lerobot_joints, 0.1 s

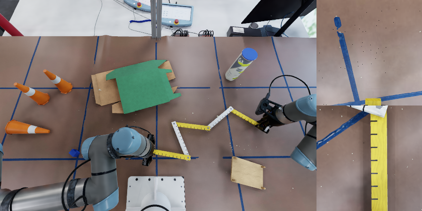R joints 44 -102 105 -57 117 0, 362 -549 31, 1 -1 -100, 82 -57 1, 21. L joints -13 -123 -102 -104 -103 -163, 233 10 52, -5 -24 -97, 98 -19 0, 22. Camera 188 -8 796, 35 -1 -94, -2 -100 1
{"right_j1.pos": 43.7, "right_j2.pos": -102.4, "right_j3.pos": 105.1, "right_j4.pos": -57.0, "right_j5.pos": 117.3, "right_j6.pos": 0.5, "right_grip.pos": 25, "left_j1.pos": -13.5, "left_j2.pos": -123.3, "left_j3.pos": -102.1, "left_j4.pos": -103.9, "left_j5.pos": -103.3, "left_j6.pos": -162.9, "left_grip.pos": 25}

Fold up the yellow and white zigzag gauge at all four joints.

{"right_j1.pos": 42.5, "right_j2.pos": -96.2, "right_j3.pos": 105.8, "right_j4.pos": -62.9, "right_j5.pos": 117.0, "right_j6.pos": -0.7, "right_grip.pos": 0, "left_j1.pos": -14.8, "left_j2.pos": -124.6, "left_j3.pos": -101.9, "left_j4.pos": -102.6, "left_j5.pos": -105.1, "left_j6.pos": -159.8, "left_grip.pos": 0}
